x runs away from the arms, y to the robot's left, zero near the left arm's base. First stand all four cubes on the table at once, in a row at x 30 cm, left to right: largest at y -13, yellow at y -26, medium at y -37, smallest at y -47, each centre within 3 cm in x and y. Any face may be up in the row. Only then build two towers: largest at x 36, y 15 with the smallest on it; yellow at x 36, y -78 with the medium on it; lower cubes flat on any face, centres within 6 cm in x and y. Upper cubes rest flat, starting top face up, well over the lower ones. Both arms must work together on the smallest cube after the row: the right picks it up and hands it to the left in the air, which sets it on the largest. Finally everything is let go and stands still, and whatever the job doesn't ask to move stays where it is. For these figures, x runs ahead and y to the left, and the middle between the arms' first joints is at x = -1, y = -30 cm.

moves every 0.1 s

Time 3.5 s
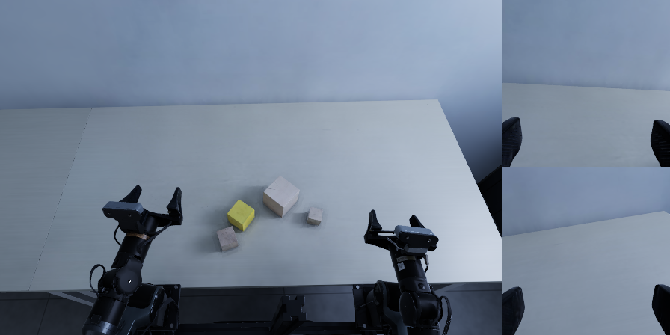C558 R587681327508523597599511490100 L442663337515513598598488487100

R496501502496498503500 L509502504496504501500
R492501503491496506500 L519504507492508501500
R486502506485494509500 L532507512486514502500
R482502508480493511500 L541509514482518503500
R478505511476493511486 L546513514479519505493
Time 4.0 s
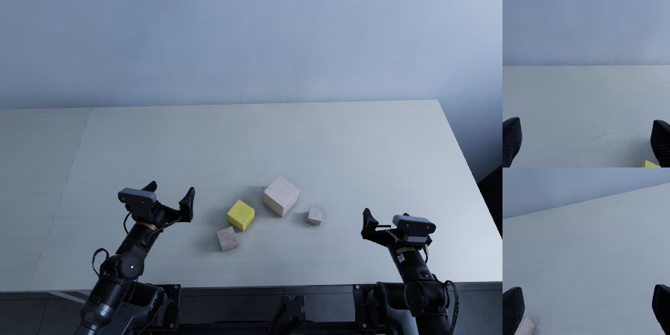C558 R583682328500538593598517493100 L450666340526526593596488476100

R476507513474494511486 L548518513477520506493
R473511515472496509481 L547523510476518507491
R471513516471497507487 L546526508475517509494
R470517517471500503484 L542530506475515511493
R469521518471501499490 L539533505475514513495
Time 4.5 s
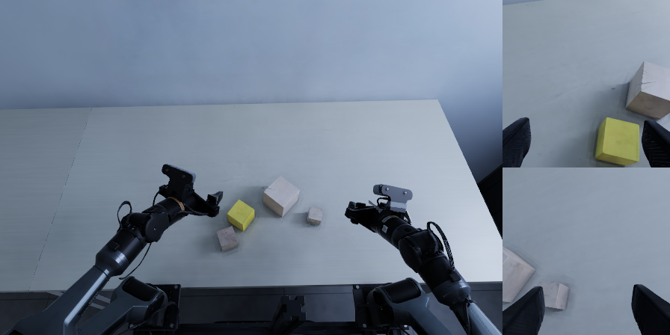C558 R570688335486573566596528490067 L470678344542563565588488455085

R465527518471502496500 L536536503475512515500
R463532517472503492500 L534539501476511516500
R464535513476504489500 L529542499477510518500
R466536510479504488500 L526542498479509520500
R474531507485504489500 L521537498483507519500
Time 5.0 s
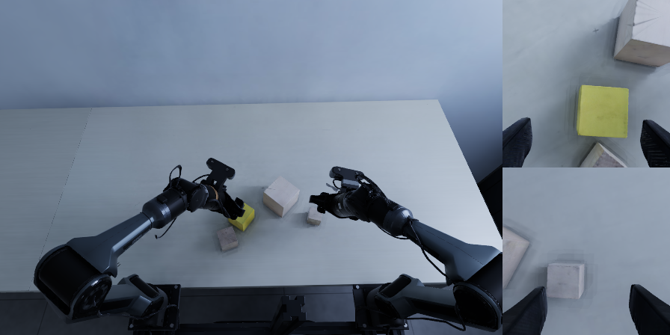C558 R554702341497594534597511479065 L483695343530589533583493444084

R479525505489503490500 L516533498486505517500
R486519502493502491500 L511525498490504514500
R490515501495502492500 L508520499492503511500
R496509501497502495500 L505511499496502507500
R500504501499501497500 L502505500498500504500
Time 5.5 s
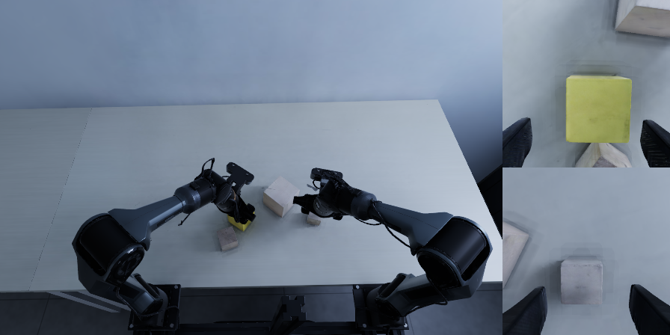C558 R548709342506597526597501476065 L486704342515597520581500441084

R502501501
R503500501 L502500501
R503500501 L502500501
R502500501 L502500501
hold
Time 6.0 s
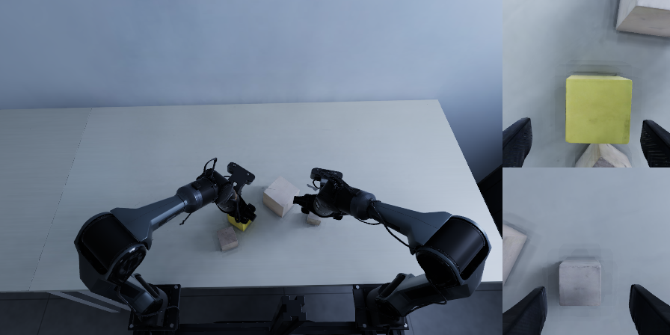C558 R548709342507596525597499476065 L487704342514597520581500441084

hold
hold
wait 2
L502500494
L505499489500501500500
L504500490
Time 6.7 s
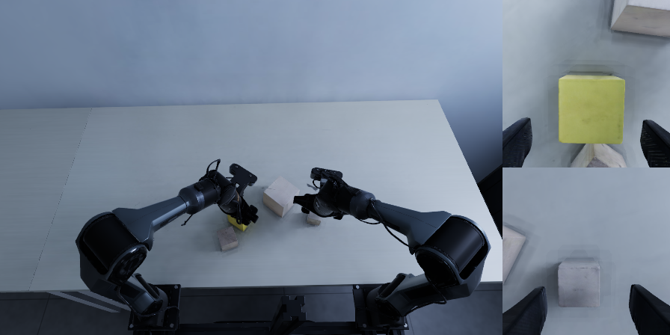C558 R548709342507596525597499476065 L488704341514597520580501441084

L500500493
L497499496
L497499497
L498498498
L498498498
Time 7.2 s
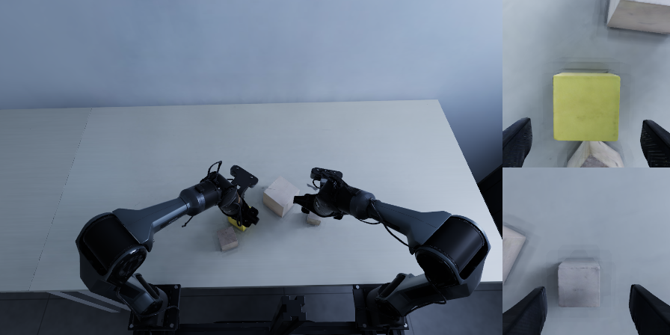C558 R548709342507596525597499476065 L488705340514597520580501440084

L498499498
L498500499
hold
hold
hold
R496505496 L501509502
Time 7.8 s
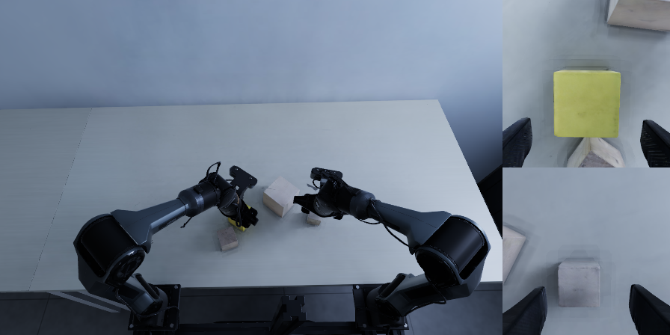C558 R548709342508596525597499476065 L488705339514597520580501440084

R491509492 L502519503
R492520495 L504527506501499499500
R497529500 L506532508
R500530504 L506528508
R501525505 L505524507
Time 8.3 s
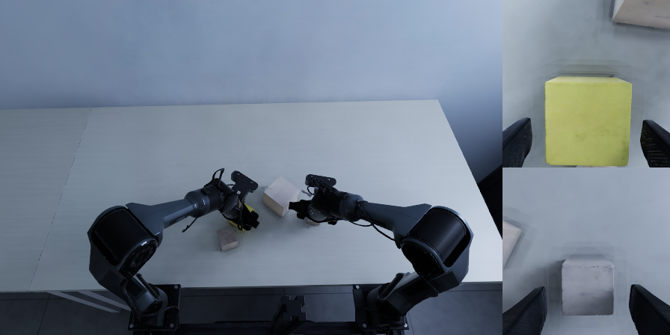C558 R546717342509596525597497476065 L489714341514597520581501441084

R502519505 L504518505
R502515504 L504515504
R502509502 L503511503
R502505500 L502508502
R502503499 L501505502
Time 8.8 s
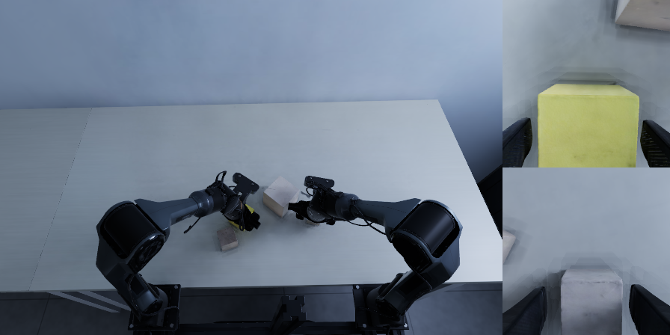C558 R546721343508596525597498476065 L489717342515597521581500441084

R502503499 L501505501
R502503499 L501505501
R502502499 L501505501
R501501499500501500460 L501504501499500500460
R501500500500501500460 L501502501499500500460
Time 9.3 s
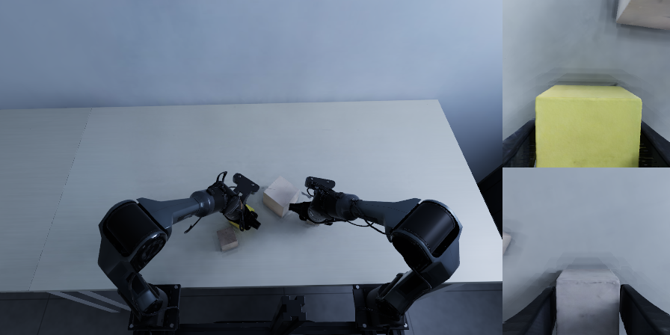C558 R547722343508596525597498475044 L489718342514597520581501441061

R500500500500501500476 L501501500500500500475
R500500500500500500487 L501500500500500500492
R500500500500500500487 L501499501500500500492
R500500500500500500487 L501499501500500500492
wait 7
R500491500 L500489500500501500490
R500482501 L500478500500503500490
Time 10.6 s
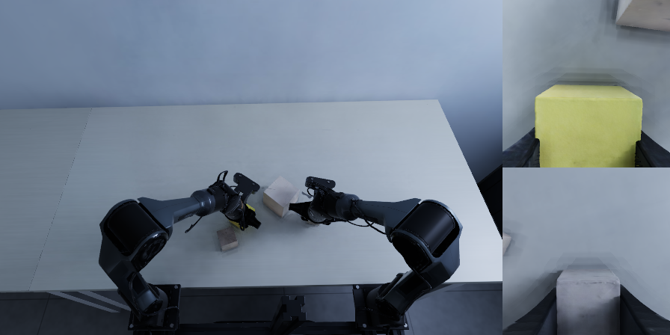C558 R547721343508596525597498475039 L490717342514597520580501441053

R501478505500494500490 L501476504500511500490
R502476509500488500490 L504476508500518499490
R503482514500481500490 L505484512500526499490
R503488518500476501490 L506491513500530499490
R503493520500473501490 L506497514500533499490
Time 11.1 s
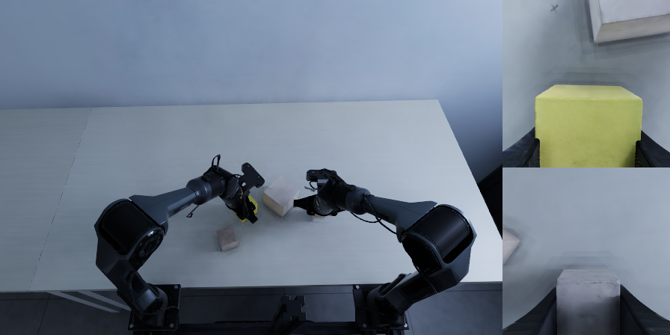C558 R550716347504597524600497495039 L492711347520597515558500419053

R502495521501472501490 L506502513499534499490
R500497522502473502490 L506503513499535499490
R499499522502474502490 L506502513499535499490
R498504518501479502490 L505503512499532500490
R497507515501484502490 L505504510499528500490
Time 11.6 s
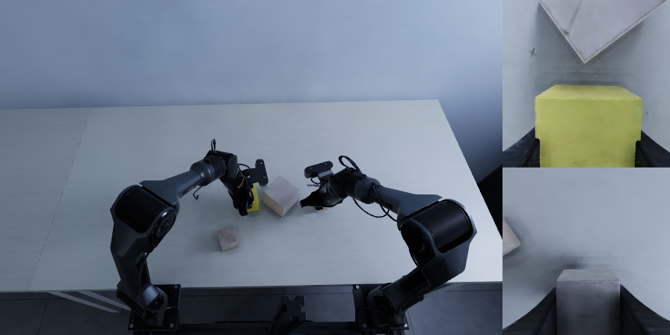C558 R552718353495597522596499529039 L495712353525597503513500401053

R496509510502491502490 L503510506499519499490
R496509508502495502490 L501514502499511499490
R496507506502498502490 L500514500499505499490
R497506503 L500512500
R498505501 L500509500
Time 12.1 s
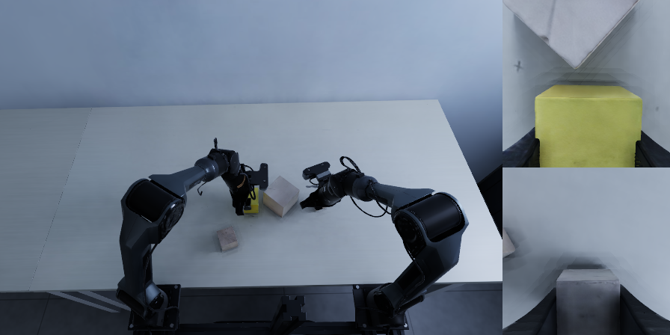C558 R551722355492597523594499535039 L495717354525597498498498400053

R498504501 L500508500
R498502501 L499506499
R498502501 L499504499
R498502500 L499503499
R499502500 L499502499
R499502500 L499502499
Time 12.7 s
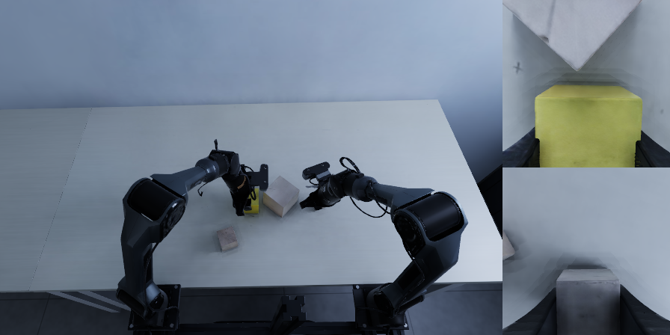C558 R551722356492597524594499535039 L496718354525597498498498400053

R499502499 L499502499
R499502499 L499502499
R499502499 L499501499
R499502499 L499501499
R500501498 L499501499
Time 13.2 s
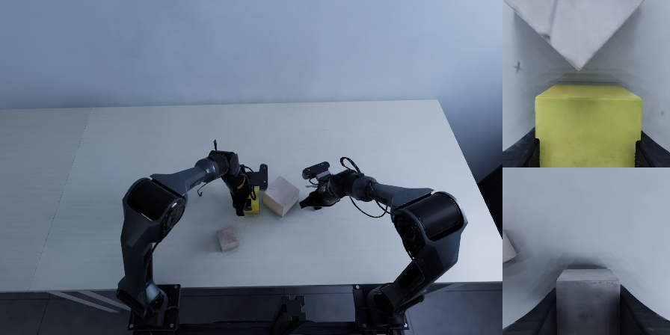C558 R551722356491597524594500535039 L496719354526597498500498400053

R500501498
hold
R500501498499500499526 L499500499499500500532
R500501498499500499526 L499500499499500500532
R500499499500500500516 L500500499500500500520
R499495502
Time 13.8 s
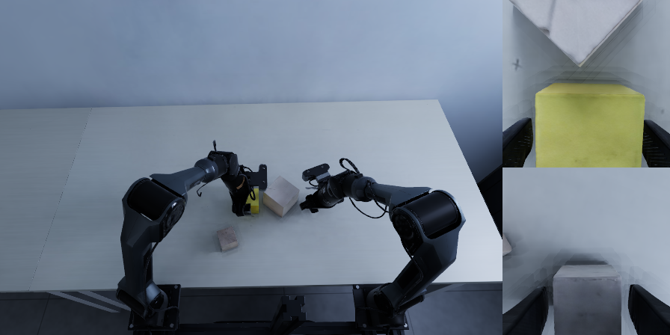C558 R551724355492597523594500535063 L495719354526597498500498400083

R500486500
R501477497
R501466494
R500459491
R488459487503500501500
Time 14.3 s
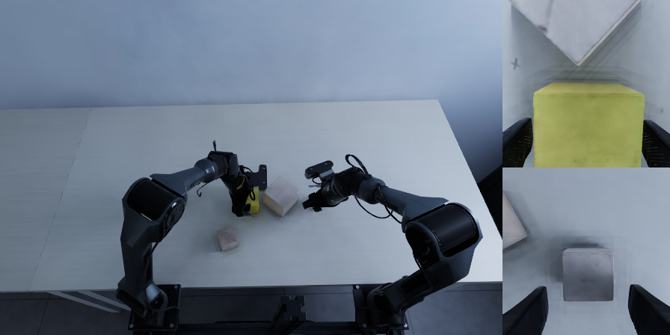C558 R552716352492597522594500535063 L495719354526597498500498400083

R476462483505500502500
R457471476507501502500
R445477472508501503500
R436485471509502504507 L500499501
R433489472510502504507
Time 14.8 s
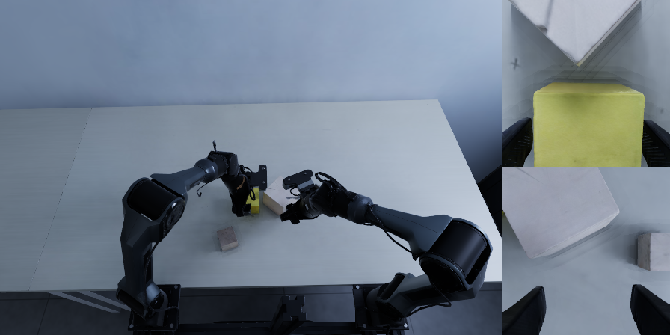C558 R534706341490595529593499536067 L495719354526597498500498400083

R431494474511502504507 L497490500
R430498474511502504500 L495481500
R430500474510502504500 L495471500500499500500
R430500474510502505500 L494464501500497500500
R435499476509501504500 L501465501501489500500
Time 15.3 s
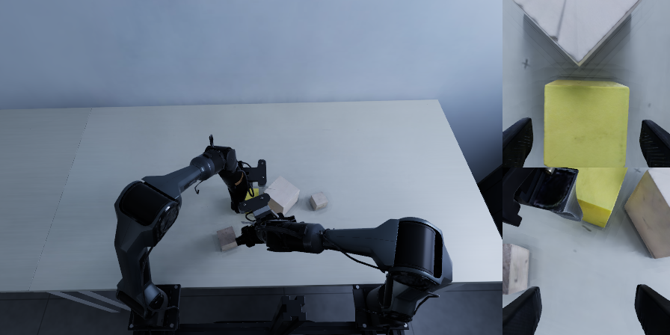C558 R504707328485590542593499536074 L495712354527596498501498400083

R440499478509502504500 L509469501501482499500
R451498484508502503500 L520476501502474498512
R460497487507501502500 L529481500502470497512
R471497492505501502500 L533484501503468497510
R477496495505501501500 L535485505504467496505
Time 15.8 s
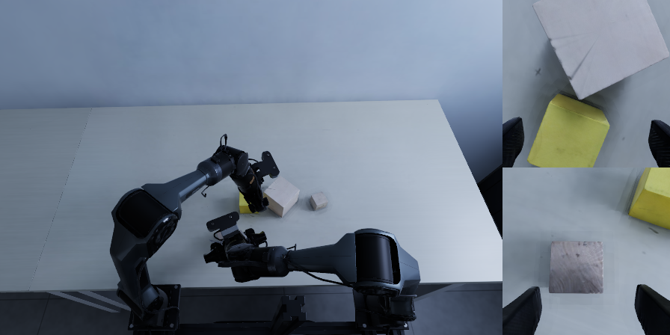C558 R484708320483585549594499535074 L502705353527596507535497406097

R486496499504501501500 L534485506505467496500
R493495502 L533486506505468496500
R497495503 L528489506504473497500
R498495504 L523493506503478498500
R497495503 L513496505503487499500
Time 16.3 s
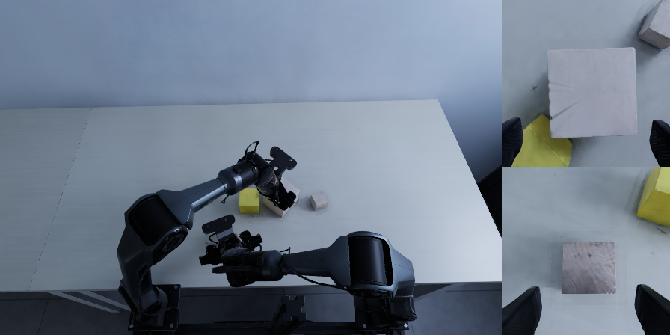C558 R481708319483584551594498535074 L516700353524594523572499430098

R497495503 L506498504502494500500
R498496503 L501499504
R499497502 L501500504
L500500504
L500499504
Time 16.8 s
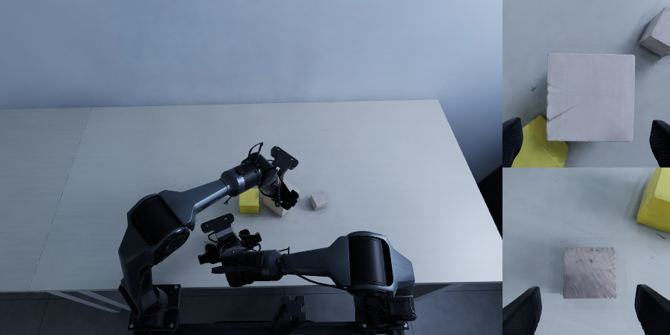C558 R480707319483583552594498535074 L516700353523594525574500433098

L501499503
L501499502
hold
hold
hold
R499508505 L504510501
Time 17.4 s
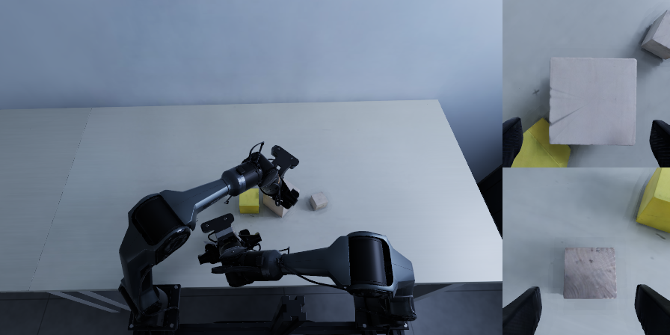C558 R480707319483583552594498535074 L517700354523594526574501432098

R498517509500501500500 L508520502
R497525512 L510528505
R496529513 L511530507
R496526510 L509526507
R497522508 L507522507
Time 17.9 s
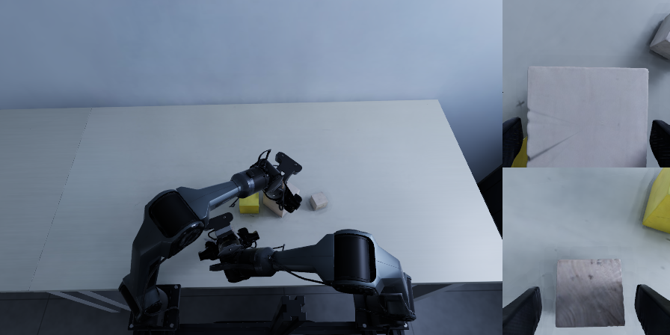C558 R479716324483583553594497533074 L520711356522594525574501432098

R499517506 L505515505
R500514505 L504511504
R500510503 L503505503
R501507501 L502502503
R501505500 L502500502
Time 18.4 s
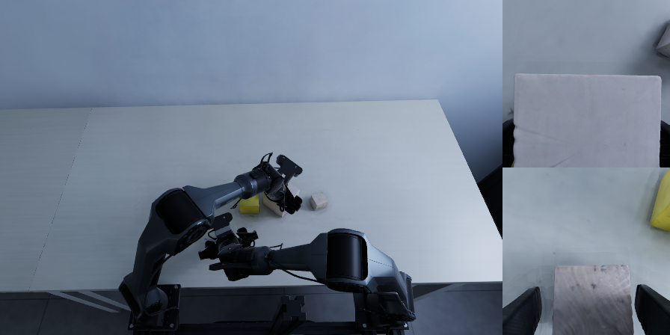C558 R478719325483583553594498534074 L521715356522594525574501432098

R501504500 L502500502
R502504500 L502499502
R502504500 L502499502
R502504500499500500462 L501499501501500499467
R501503500499500500462 L501499501501500499467
R501502500499500500477 L500500500500500500482
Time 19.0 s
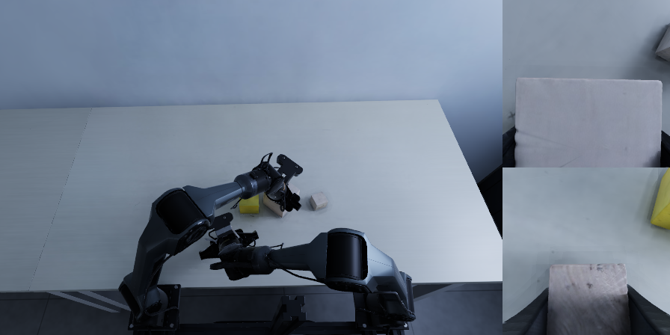C558 R479720325483583553594498534049 L521714357523594526574501432079

R500501500500500500487 L500500500500500500488
R501501500500501500487 L499500500500500500488
R501501500500501500487 L499500500500500500488
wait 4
L500489500
L500478499
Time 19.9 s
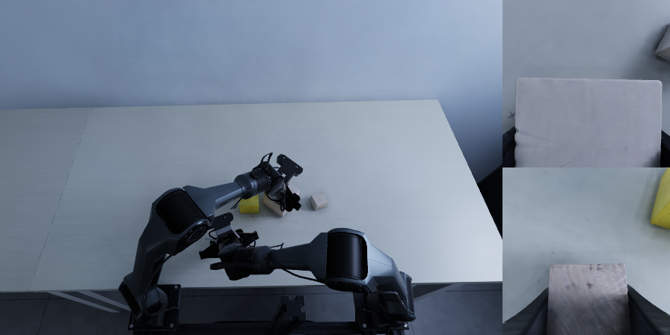C558 R479720325483583553594499533049 L521714357522594525574501432079

L498460499
L498442500
L490437501502496498490
L481440501502492497490
L460454501501484498490
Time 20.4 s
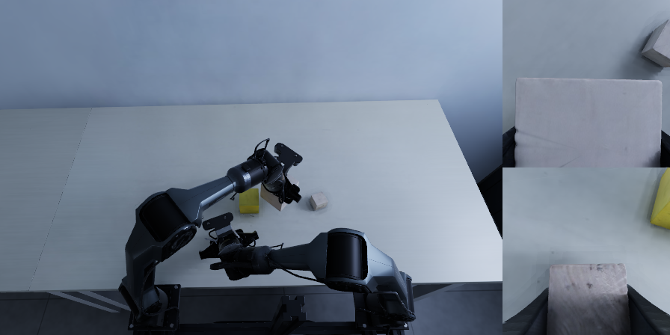C558 R479720325483583553594499533049 L517698356521594526577501436079

L443465501501478499490
R500489500 L430479500501473500490
R500477500 L425489498501471500490
R504462502500497499490 L424497498501470500490
R505448505500495501490 L426501499502471499490
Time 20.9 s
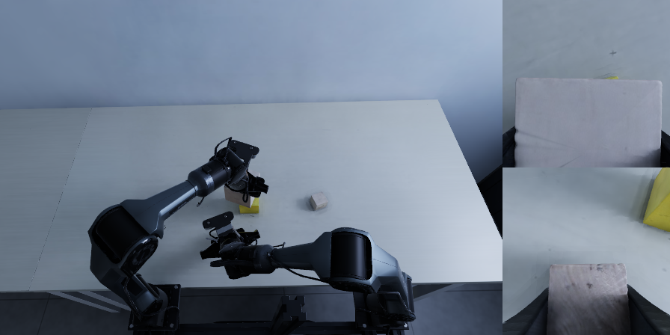C558 R480718325484584552594497534049 L492693355509595530594502465079

R513446514500487502490 L432509501503473498490
R522452520500480502490 L436516502503474498490
R530466523501475501490 L452524502503480498490
R530475523501472502490 L466529503503486498490
R525481520501474503490 L483528504504493498490
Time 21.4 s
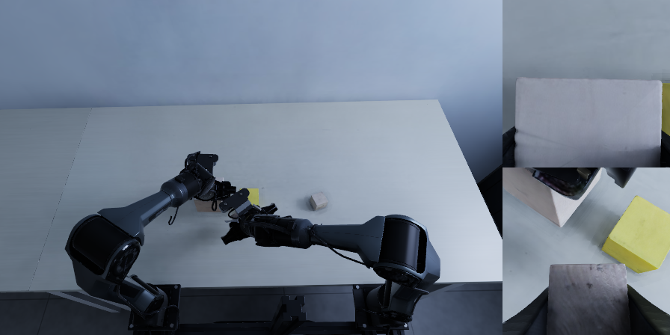C558 R491704333473585545583497556049 L467703354498595532600503497079

R520483517501476503490 L494526505504497499490
R515485514501479504490 L499522505503498499490
R513486513501481504490 L500518505
R511486512502482504490 L501513504
R511486512502483504490 L501509503
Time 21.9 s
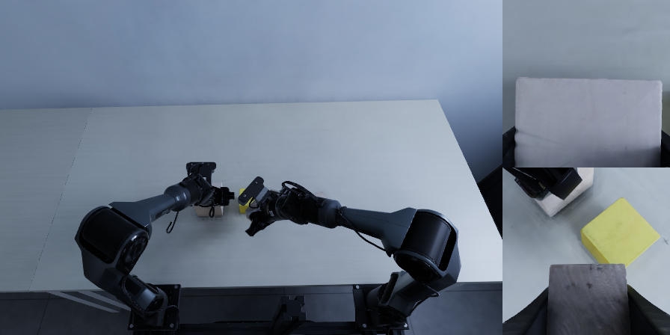C558 R501703338462587532564499577049 L465713354498594534600502500079

R511486513502484505490 L501506503
R511486514503484505490 L500505502
R513487514503483504490 L500503502
R516488514502482504490 L500501502
R520491516502479503490
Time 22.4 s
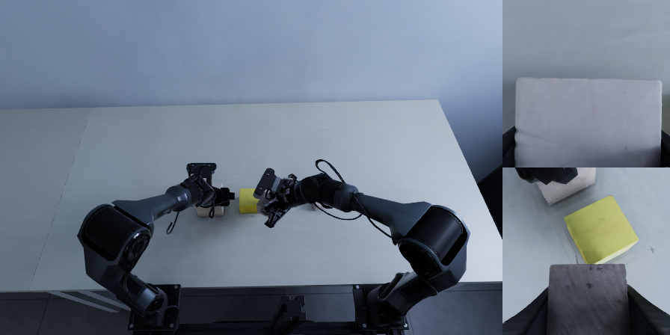C558 R508702344454586522545501589049 L465714355499593535600501501079

R523492517502477503490
R526498520502473503490
R528502523502470504490
R524510522502472504490
R520517519502476504490
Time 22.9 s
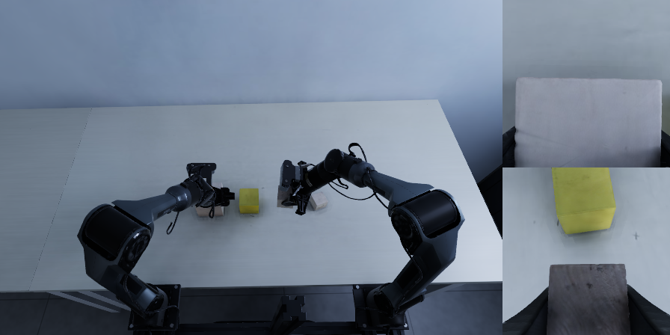C558 R523708353448585502510503599049 L465714355499593536600501501079

R509522511502484504490
R502523506502491504490
R496517504502496504490
R495514504502499503490
R496508505503500503490
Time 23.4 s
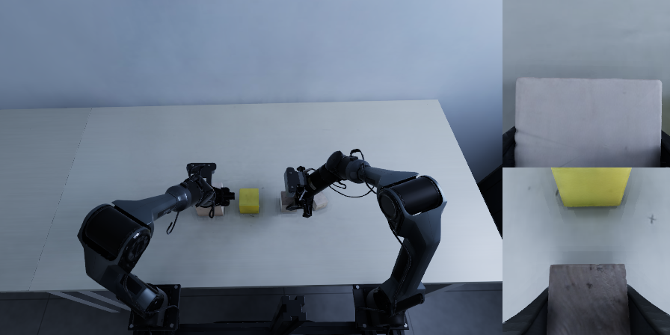C558 R525719354447585496499504600049 L465714355499593536600501501079

R496505504503500503490
R496502504502500502490
R497503503
R498503503
R498502503
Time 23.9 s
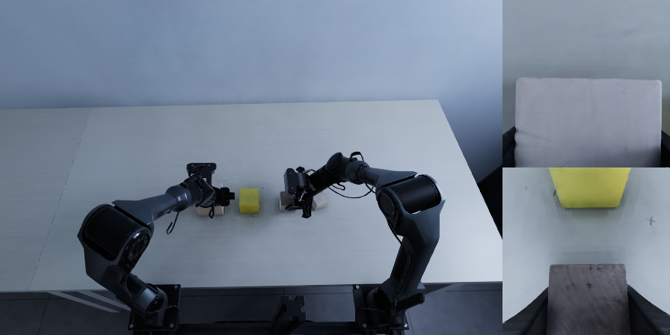C558 R525719354445584497499503600049 L465714355499593536600501501079

R498502503
R498502502
R498502502
R498502503
R498502502
R498502502
